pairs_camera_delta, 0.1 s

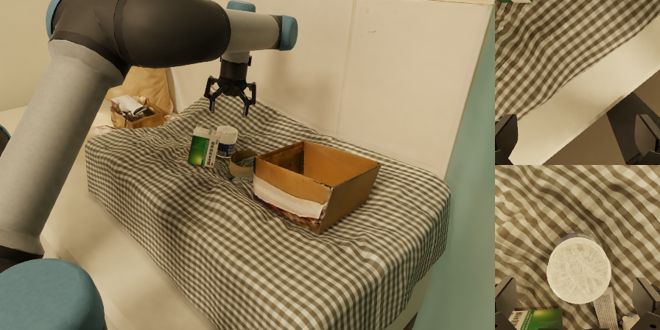R -56 -153 1155, -14 88 46, 99 14 3, 85. L -284 -195 863, 2 88 48, 4 48 -88, 85. Camera 699, 0 -88 -48

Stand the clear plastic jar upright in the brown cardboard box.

R: position x=-5 y=+34 z=+16 rotation rx=-0.1 ry=-0.2 rz=+0.4 grip=+1
